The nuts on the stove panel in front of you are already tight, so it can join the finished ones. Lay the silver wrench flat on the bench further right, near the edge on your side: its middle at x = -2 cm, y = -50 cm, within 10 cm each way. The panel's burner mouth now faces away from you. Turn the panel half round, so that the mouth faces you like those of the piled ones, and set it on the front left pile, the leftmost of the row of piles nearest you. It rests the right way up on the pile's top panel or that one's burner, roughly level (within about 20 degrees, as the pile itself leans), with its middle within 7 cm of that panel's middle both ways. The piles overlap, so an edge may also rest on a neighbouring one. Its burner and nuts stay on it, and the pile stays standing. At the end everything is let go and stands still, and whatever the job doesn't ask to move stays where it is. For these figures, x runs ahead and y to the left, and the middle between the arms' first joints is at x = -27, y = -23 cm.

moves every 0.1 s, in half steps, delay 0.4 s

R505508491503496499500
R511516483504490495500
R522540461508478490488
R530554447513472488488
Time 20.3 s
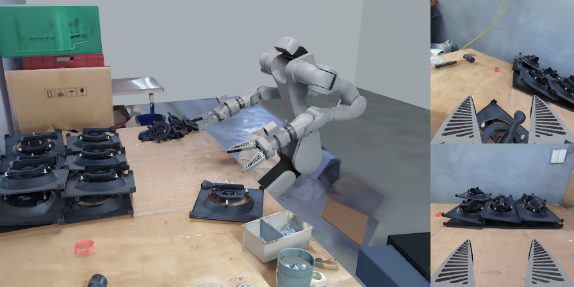C520 R472661763412536471468497595119e634619795 L518659638413535465454469583119e666619709

R536564436514466484486
R537568432517462483491
R535568432516462485486
R532566435518462485491
R534566436518462485487
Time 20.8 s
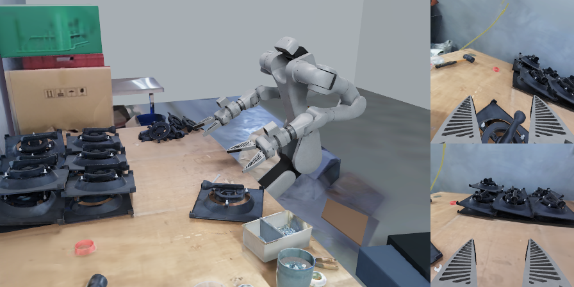C520 R477670753420545460452495588104e630623803 L518659638413535465454469583119e666619709

R536566430516460485491
R534566429516462485486
R531564430515462486491
R527560435515464486488
R525558443515466488492
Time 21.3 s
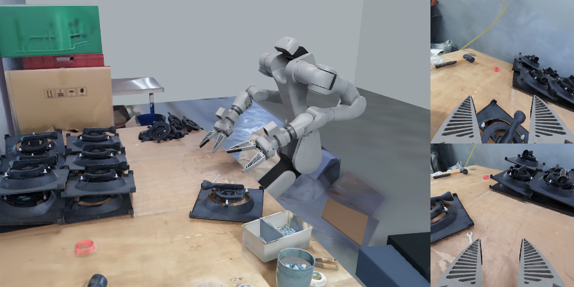C520 R487686737443561445427493568081e614635816 L518659638413535465454469583119e666619709

R510538461511476493494
R502522477508486496500
R500510487503492497500
R499502497
hold
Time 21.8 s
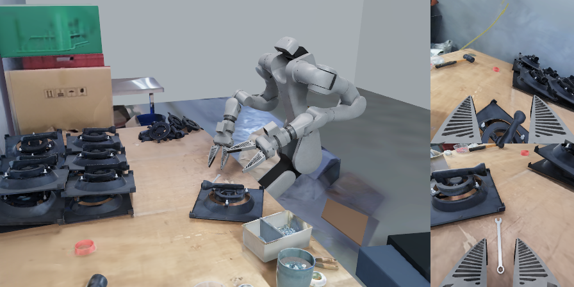C520 R499704719474576440408499538057e582648823 L518659638413535465454469583119e666619709

hold
hold
hold
hold
hold
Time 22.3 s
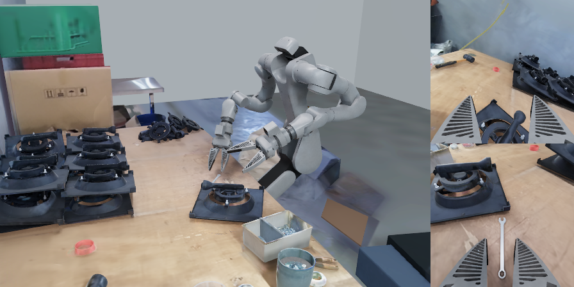C520 R500706717479577440406500533056e575650823 L518659638413535465454469583119e666619709

R492516487500502500476
R487526476500502500476
R489524473499500502492
R488512479
R493512483499500502493
R497514486499500502493
R496514488
R500512489
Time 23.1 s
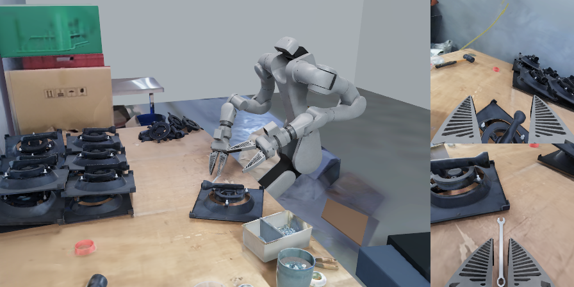C520 R498711714478578441406500534030e573652820 L518659638413535465454469583119e666619709

R500510489
R500506489
R501506492
R501508492
R503510492
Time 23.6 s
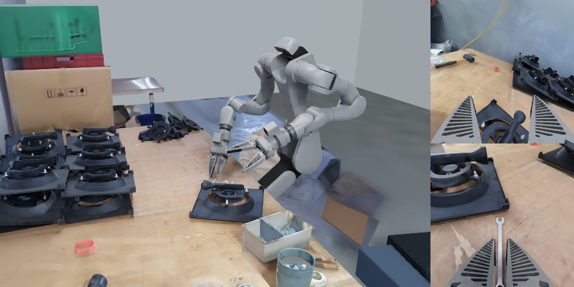C520 R497714712478578441406499535023e573652819 L518659638413535465454469583119e666619709

R504506495
R504502495
R506500496
R506500496
R506500496
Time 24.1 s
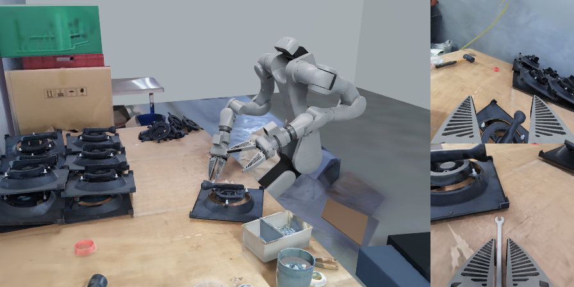C520 R496716712477578441406499535023e573653819 L518659638413535465454469583119e666619709

R506500496
R506500496
R503500497
hold
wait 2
R500500500500500500478
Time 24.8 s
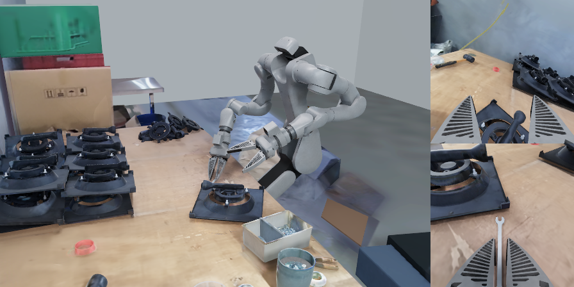C520 R496717711477577441406499534023e573652819 L518659638413535465454469583119e666619709

R500500500500500500478
R500500500500500500494
R500500500500500500494
R500500500500500500494
hold
hold
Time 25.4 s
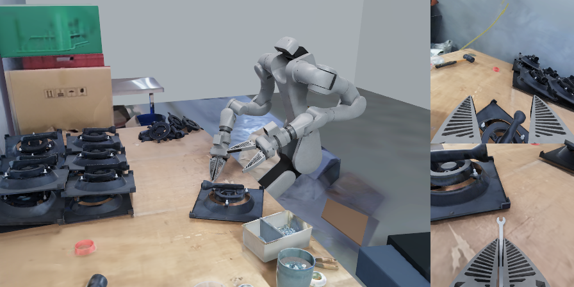C520 R496717711477577441406499534007e574652819 L518659638413535465454469583119e666619709

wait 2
R502486505
R502472511
R497454544
R499442568
R507466594
R513490611
R519504613
R522508612
R519512613
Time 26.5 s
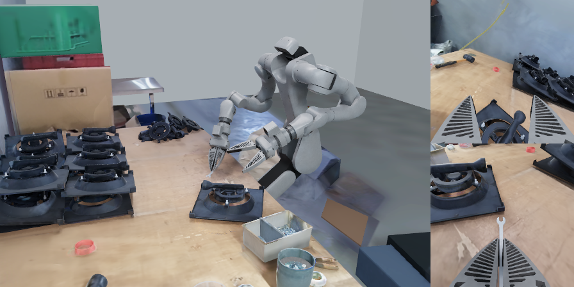C520 R495707717476577440406498534007e574650823 L518659638413535465454469583119e666619709

R516510614
R514518605
R512526596
R506540572
R502552554
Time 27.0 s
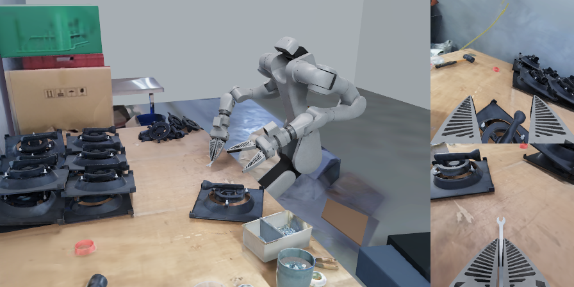C520 R496704746476577441406497534007e590635836 L518659638413535465454469583119e666619709

R500542530
R502528511
R499512504
R495502502
R494500500
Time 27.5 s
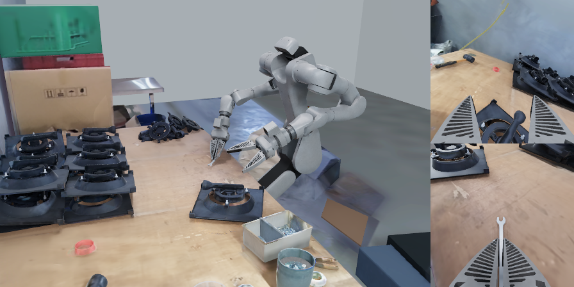C520 R498713767477577441406499534007e598628838 L518659638413535465454469583119e666619709

R494500500
R496498499
hold
hold
R498498499500498500518 L501506503499504497500
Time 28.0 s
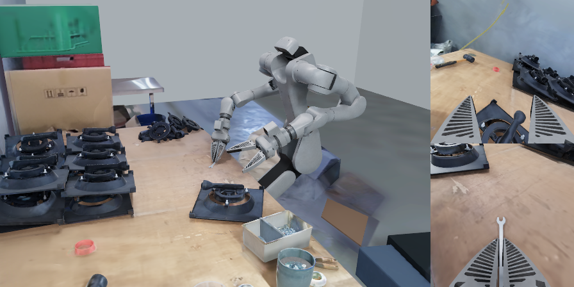C520 R498716768478577441406499534007e599629838 L518659638413535465454469583119e666619709

R500498500500498500518 L500510506498508495500
R497484497500500500519 L496520516493520491487e527504429
R496472494500500500507 L496528522490528488487e535502402
R490444481498498499514 L496538528486534485484
R485422469499496497512 L496540530486534485490
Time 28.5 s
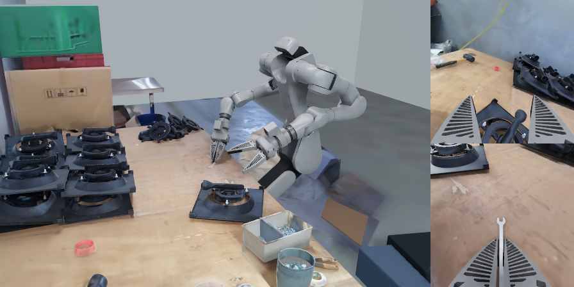C520 R498716768478577441406499534015e598629838 L518660638413536465454470584119e667619707

R479418446496488501514 L496540528488534485486
R475422427490482503509 L499540525487534483490
R469426419489478502510 L499538525487534483485
R469432415489476502507 L497538527487534483490e493496395
R470436411488474504509 L498538523486534485487e488492396
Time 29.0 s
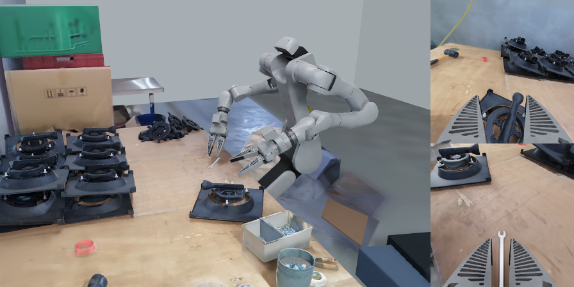C520 R496704762480576439405500531039e593629840 L519669643412544483474484595092e671620687

R470436413488474504506 L499536525488534485491
R470436417488474504508 L501528515491522488493
R466438422488476504506e387492496 L500518506492514493500
R472450443490484503506e415484499 L499508502495508496500
R475466468496490505500
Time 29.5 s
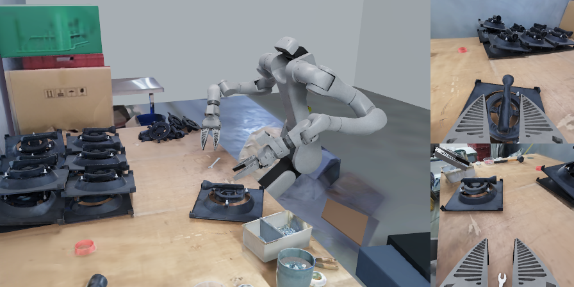C520 R491686740493569428401501510054e571634841 L519679649417556503502497600067e670621665

R489484483499494504500
R495492496
hold
hold
hold
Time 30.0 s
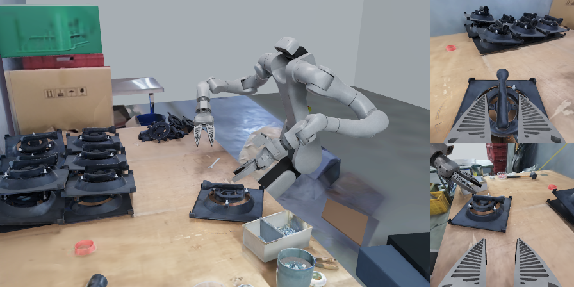C520 R486676725503563422400499495062e551634840 L519682651420560509511501599062e668620656

L496508499
L491514501
L480526503500498500491
L471534503499498502491
L470538500499500502491
L468538499499500502495
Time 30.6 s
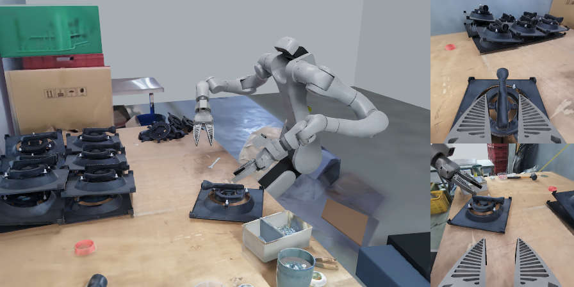C520 R485675724503563422400498494062e550634840 L519683651421560509511500599062e667621655

L475530499
L482522498
L488510498499500502460
L492500497499500502460
L496496501499500502473
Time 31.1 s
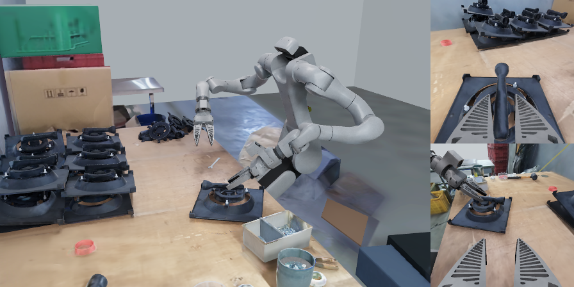C520 R486675724504563422400499494062e550634840 L513693652421560509511500599048e662626653

L497498501500500500474
L497498501500500500474
hold
hold
hold
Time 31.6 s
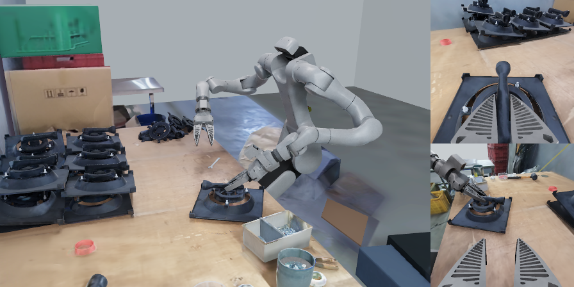C520 R486675724504563422400499494062e550634840 L512695652420560509511500599027e660628652

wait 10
L497488501
L497480501
L487464512499512502490
L473448527501526504490
L457456544500544506490
L450476552501554504490
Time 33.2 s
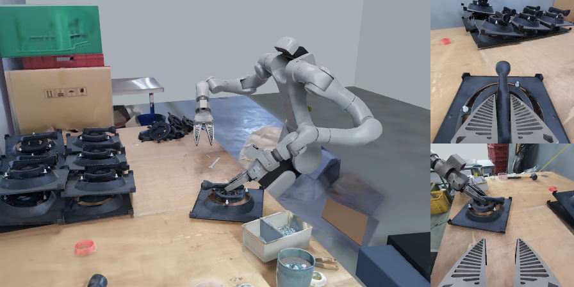C520 R486675724504563422400498494062e550634840 L512695652421561508511500599027e660628652

L446482551499558504490
L442476549500558506490
L443474546499558508490
L441472540497558508490
L440470538497556508490
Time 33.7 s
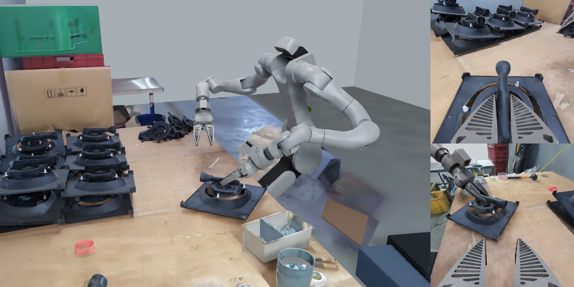C520 R486675724504563422400498494062e550634840 L508692659427562529536498593027e651626637

L434464531499556510490
L429462528499554510490
L425458526500552513490
L434474519502536513490e379488493
L450494516503522510490e417484496
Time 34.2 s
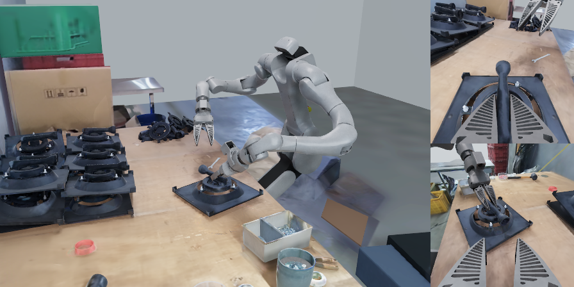C520 R486675724504563422400498494062e550634840 L499693675456561566581496558027e617621615

L470496502502508507490
L478496503502502507490
L491496507
L494494506e494486494
L495494507e494486494
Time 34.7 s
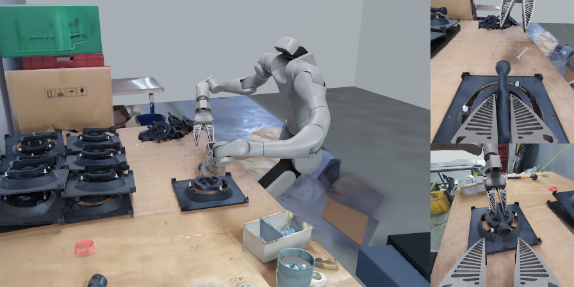C520 R486675724504563422400498494062e550634840 L491695680479561576596498528027e589620612

L496494501
L497494503
L497494503
L497496503
L497496503
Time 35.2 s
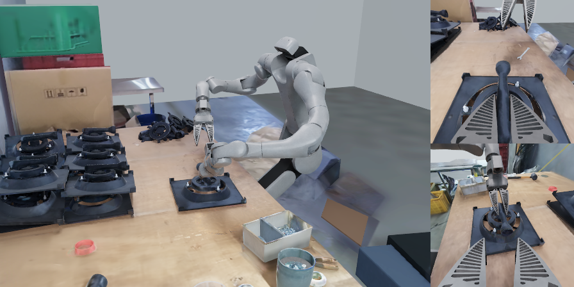C520 R486675724504563422400498494062e550634840 L489695680478560577596500527027e587619612

L497496503
L497496503
L497496501
L499496502
L499496502
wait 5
L500500500500500500522
L500500500500500500522
L500502500500500500519
L504512495
L504512495
L504512495
L503510497
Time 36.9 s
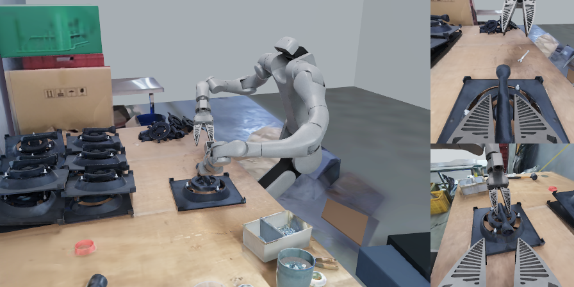C520 R486675724504563422400498494062e550634840 L488693681477559578596501527045e586619612

L505496491
L506484483
R500502487498498499500 L511458464500498500510
R501506475 L516440450501498498510e516436472
R500510447498494499500 L528440434503494499509e535420468
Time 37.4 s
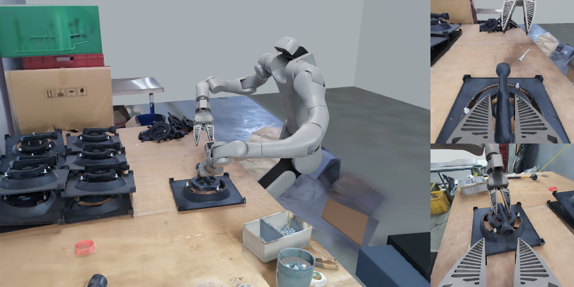C520 R486675724504563422400498494062e550634840 L488694680478559577596501527046e587618611

R498512427498490499500e437504475 L525434413501486504505
R487510417497488503500e429510462 L540448412501478504500
R482508413496488505500 L555464418504476501500
R478502407496488505500 L563474419504476499500
R481502404494488504500 L561474418506474500500
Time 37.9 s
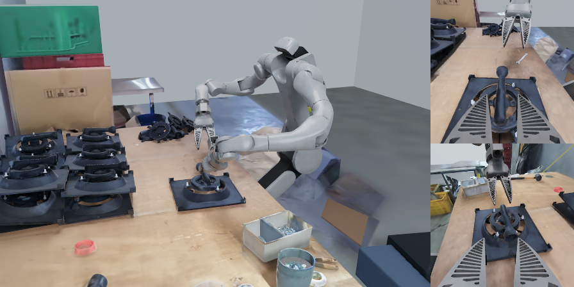C520 R488677719507562422400500491062e547635838 L491684671476558578596499529057e591609607

R482502409495488502500 L566476417504474499500
R489502413495488502500 L580484418510470495500e625534530
R488496434495492502500 L590480409514466497500e644558537
R493496455497494503500 L599480389515460495500e652558544
R498498476 L591492399513464494500e624538538
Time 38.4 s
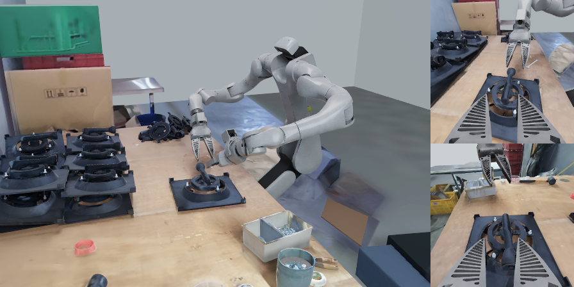C520 R488684695517560422402501479062e531641824 L499668649456553572587505549059e610588606

R500496489 L573508433509474493500e581518529
L538518482506490494500
R503502499 L512508502
R503502497
R503502497
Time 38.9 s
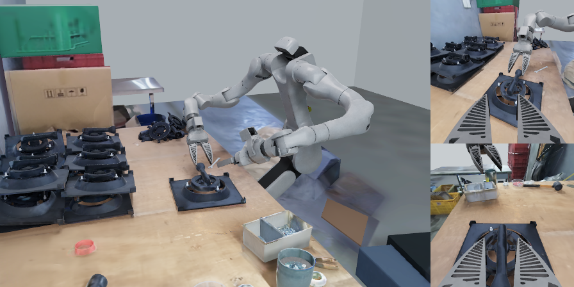C520 R486684684521558421403499474062e525644813 L509659633441548565576504565059e631594612

hold
hold
hold
hold
R501506496
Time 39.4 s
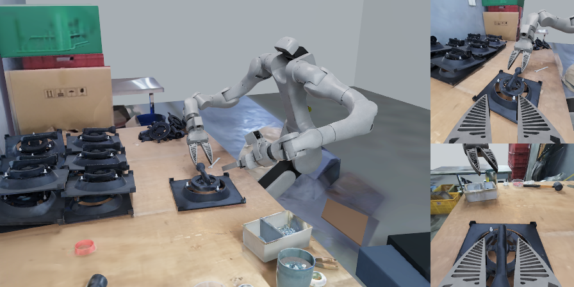C520 R486684683521558421404499474062e525644813 L514662630440548564573500568059e635594613

R503512492
R502526482500502500492
R503536473500502500492
R504538470498500499491
R503538469
R502530477
R502522484
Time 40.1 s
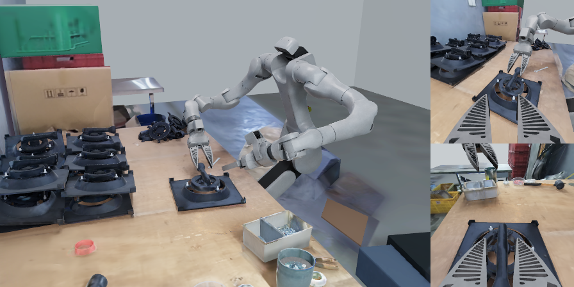C520 R487687682521559422404499474058e525645812 L514661631440548564573500568059e635594613

R499512491500502500460
R497502497500502500460
R498500499500500500473
R500500500500500500476
R500500500500500500476
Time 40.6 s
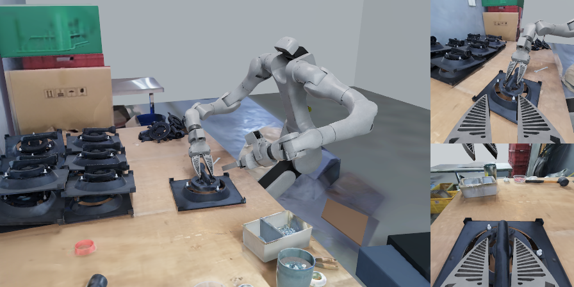C520 R489696675521558422404499474038e527648807 L514661631440548564573500568059e635594613

R500500500500500500476
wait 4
R498486499500502500490
R498472499500506500490
R488432498498512499490
R480396495496518501490
R463384495495526502490
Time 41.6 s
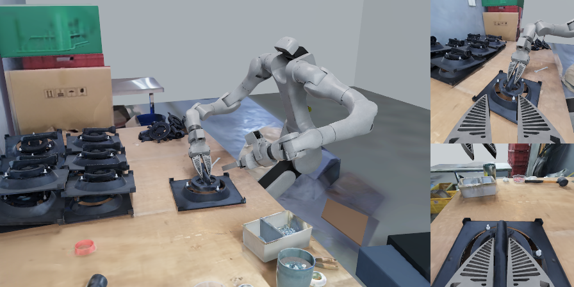C520 R488696675520559422403499474026e527648807 L514661631440548564573500568059e635594613

R451392501496534501490
R437398503496540501490
R435400502494542500490
R430404500494544500490
R423406500493544502490
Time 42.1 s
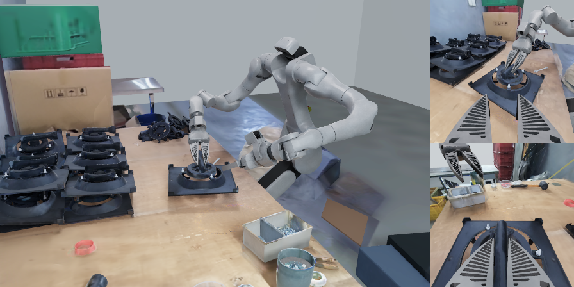C520 R482679676506559420400499492026e526648806 L514661631440548564573500568059e635594613

R414408497491544501490
R386406504492550504490e428458476
R343412516494562506490e436462458
R326414516494568506490e450472427
R323426509490568503490e461478418
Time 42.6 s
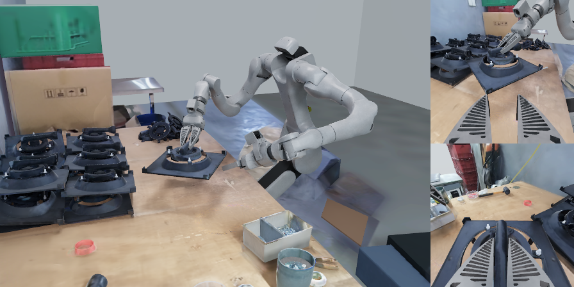C520 R466660677479558421404501527026e524650795 L514661631440548564573500568059e635594613

R325440501489564502490e468480416
R336454495487558502490e473480427
R364466489487546502490
R384476486487538500490
R378476490489540500490
